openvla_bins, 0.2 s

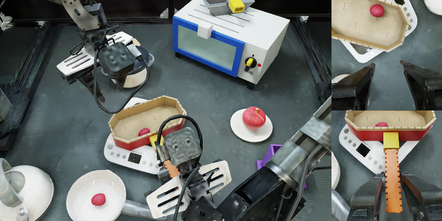R 10 115 557, -32 -21 92, 91 -34 23, 21. L -120 -38 598, 15 72 67, -74 53 -41, 38. Camera 559, -2 -63 -77

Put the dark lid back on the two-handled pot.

128 128 128 128 128 128 0 127 143 119 127 131 132 153
